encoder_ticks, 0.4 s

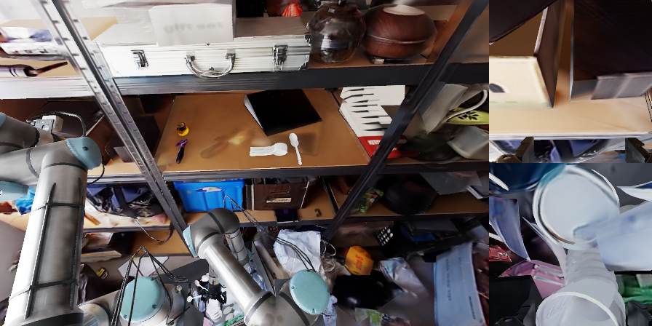R joints 129 10 92 -161 -61 -142, 66 141 -838, -66 9 -74, -14 -99 0, 88. L joints 108 -114 107 -110 -100 -163, 380 464 120, 48 -3 -88, -3 -100 2, 88. Camera -129 -66 637, 67 -1 -74, -3 -100 -2
3513,2165,3098,218,1358,437,88,3273,754,3261,799,913,190,88

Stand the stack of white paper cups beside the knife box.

3514,2169,3096,214,1360,439,31,3273,754,3261,799,913,190,88
